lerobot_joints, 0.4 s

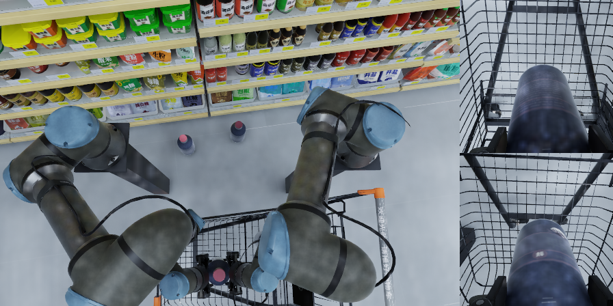R joints 68 -155 -114 9 70 -118, -411 6 -810, -4 35 -94, -100 -7 2, 79. L joints -223 -154 -118 15 101 -225, -415 69 -804, 1 -28 -96, 100 6 -1, 80. Camera -261 6 474, 23 -1 -97, -1 -100 1
{"right_j1.pos": 67.7, "right_j2.pos": -154.8, "right_j3.pos": -114.3, "right_j4.pos": 9.3, "right_j5.pos": 70.4, "right_j6.pos": -117.9, "right_grip.pos": 91, "left_j1.pos": -222.6, "left_j2.pos": -153.6, "left_j3.pos": -118.1, "left_j4.pos": 14.8, "left_j5.pos": 101.3, "left_j6.pos": -225.0, "left_grip.pos": 91}

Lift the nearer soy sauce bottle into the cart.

{"right_j1.pos": 67.4, "right_j2.pos": -158.9, "right_j3.pos": -111.7, "right_j4.pos": 12.0, "right_j5.pos": 70.3, "right_j6.pos": -120.8, "right_grip.pos": 90, "left_j1.pos": -223.8, "left_j2.pos": -157.3, "left_j3.pos": -114.1, "left_j4.pos": 14.4, "left_j5.pos": 102.5, "left_j6.pos": -228.9, "left_grip.pos": 89}
